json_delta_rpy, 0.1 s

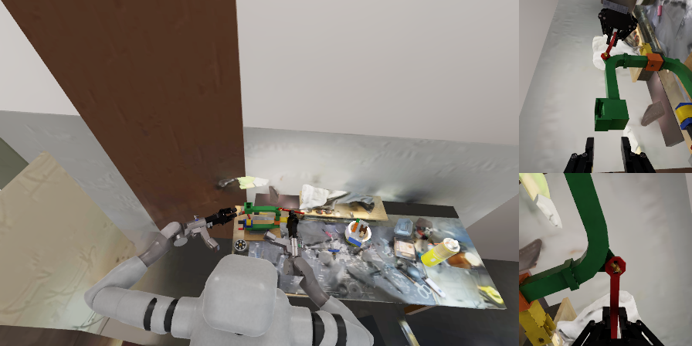R 500 -171 214, 100 5 7, -5 -33 94, 10. L 451 104 251, 52 -85 -10, -14 3 -99, 32. Camera -102 -39 1193, 65 4 -76, 8 -100 2

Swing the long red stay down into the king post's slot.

{"right": {"position": {"x": -0.1, "y": 0.4, "z": -1.0}, "rotation": {"roll": 0.5, "pitch": 0.1, "yaw": -0.4}, "grip": 0.00}}
